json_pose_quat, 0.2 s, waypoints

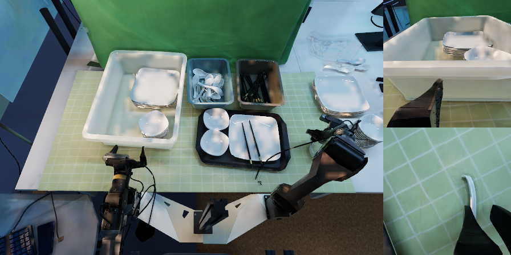R 288 -535 43, 35 -17 -92, -43 -90 0, 31. L 182 298 139, 97 -1 -24, -2 -100 -5, 100. Camera -136 46 925, 47 1 -88, 2 -100 0
{"right": {"position": [0.288, -0.535, 0.043], "rotation": [0.043, 0.956, -0.217, 0.192], "gripper": 0.031}, "left": {"position": [0.182, 0.298, 0.139], "rotation": [0.013, -0.787, 0.023, -0.616], "gripper": 0.100}}

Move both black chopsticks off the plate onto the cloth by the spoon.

{"right": {"position": [0.282, -0.518, 0.093], "rotation": [0.056, 0.949, -0.220, 0.217], "gripper": 0.039}}
